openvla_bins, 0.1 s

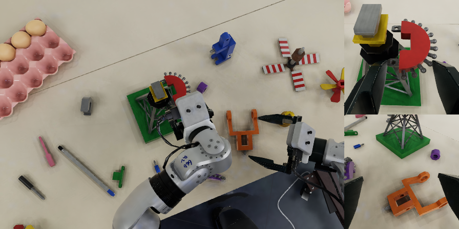R 182 50 755, -91 -18 37, 28 -93 23, 82. L 19 -25 752, -34 -63 70, 92 -37 11, 49. Camera 829, 0 -28 -96

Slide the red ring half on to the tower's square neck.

128 128 128 128 128 128 255 126 129 128 128 127 127 16
